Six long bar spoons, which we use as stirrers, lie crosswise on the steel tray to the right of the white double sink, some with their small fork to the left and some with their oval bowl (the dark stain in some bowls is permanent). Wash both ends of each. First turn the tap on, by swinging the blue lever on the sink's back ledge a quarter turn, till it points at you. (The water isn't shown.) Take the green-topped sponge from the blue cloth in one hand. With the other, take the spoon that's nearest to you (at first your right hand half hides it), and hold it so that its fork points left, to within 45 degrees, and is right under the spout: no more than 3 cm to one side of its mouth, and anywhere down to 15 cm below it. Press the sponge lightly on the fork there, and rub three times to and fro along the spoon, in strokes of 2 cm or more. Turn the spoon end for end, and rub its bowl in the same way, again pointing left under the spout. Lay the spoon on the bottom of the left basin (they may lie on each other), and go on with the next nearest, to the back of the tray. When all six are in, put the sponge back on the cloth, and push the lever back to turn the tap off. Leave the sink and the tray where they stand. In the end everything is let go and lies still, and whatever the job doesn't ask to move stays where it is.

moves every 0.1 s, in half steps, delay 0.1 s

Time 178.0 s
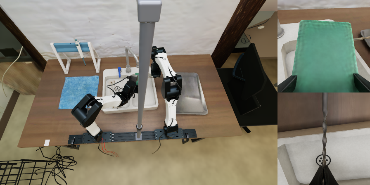C562 R529709397503600499498499400005 L491711386536545582593480469056

R492498500 L515534487486502509490
R494498500 L563526485485504511490
R492498500 L585522484488504509490
R490498499500498506497 L531530486486502507490
R490498499500498506497 L465538488486500507490
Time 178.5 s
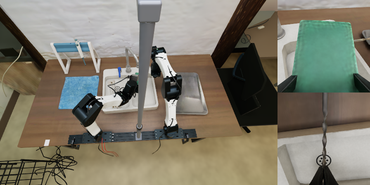C562 R529709397504600499498499400005 L495710386535545582594482470056

R489502481502494506497 L418510492486498507490
R490506461504490506497 L394478491486500507490
R492512417510478507497 L378450494488496509490
R494506392520468505497 L376424492492496508490
R480506383528454505497 L369446485494496508490
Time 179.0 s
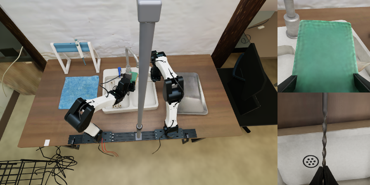C562 R528713386501600496503496400005 L480705387532548582595482474056

R465508396532442508497 L359476481491496510490
R428514426530424506497 L355514475490496509490
R399516447526410505497 L357542471488496509490
R371510479522400503497 L365548469490500507490
R362508497520396501497 L369540471494502506490
